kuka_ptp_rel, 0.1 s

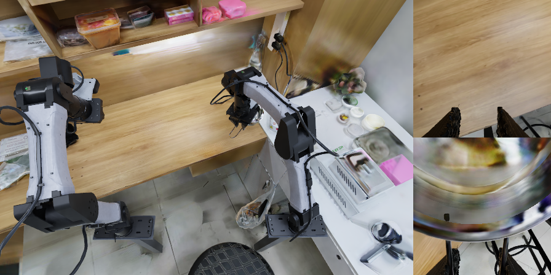R joints 28 125 118 -86 5 61, 365 -130 122, -3 -9 -100, -55 -83 9, 31. L joints 13 77 98 -83 6 10, 277 356 306, 46 1 -89, 1 -100 0, 29. Camera -162 17 857, 54 -1 -84, -1 -100 0

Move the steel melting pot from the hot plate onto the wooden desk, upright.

R: PTP_REL {A1 2.80, A2 1.44, A3 2.10, A4 -0.84, A5 -0.12, A6 -1.76}
R: GRIP(0.0)
L: GRIP(29.9)
